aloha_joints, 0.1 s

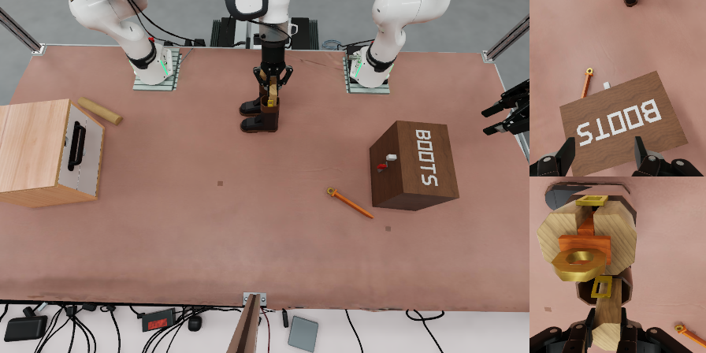R joints 31 18 45 -112 -46 124 -85, 272 52 236, 41 2 -91, -8 100 -1, 28. L joints 9 -7 11 -110 -22 97 138, 501 601 414, 4 -40 -92, -90 38 -20, 65. Camera 836 32 936, -32 -1 -95, -2 100 0
[0.159, -0.129, 0.185, -1.925, -0.377, 1.693, 2.400, 0.74, 0.541, 0.322, 0.780, -1.948, -0.797, 2.165, -1.486, 0.32]

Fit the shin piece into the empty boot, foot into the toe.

[0.159, -0.129, 0.185, -1.925, -0.377, 1.693, 2.400, 0.73, 0.535, 0.313, 0.779, -1.973, -0.802, 2.182, -1.477, 0.00]
